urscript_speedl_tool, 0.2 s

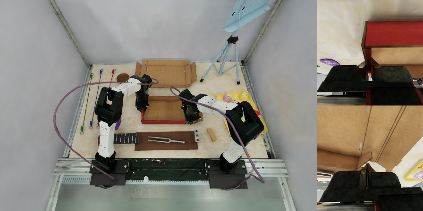R 148 926 411, -1 98 21, 97 -4 23, 0. L -139 942 492, 1 100 -6, 100 -1 -3, 8. Camera 960, -4 87 50, 100 4 0

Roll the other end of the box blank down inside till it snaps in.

speedl(in_tool([-0.004, -0.001, -0.004, 0.01, -0.02, 0.00]), a=5) # right
rq_move(255) # right
speedl(in_tool([0.000, 0.000, 0.000, 0.00, 0.00, 0.00]), a=5) # left
rq_move(255) # left
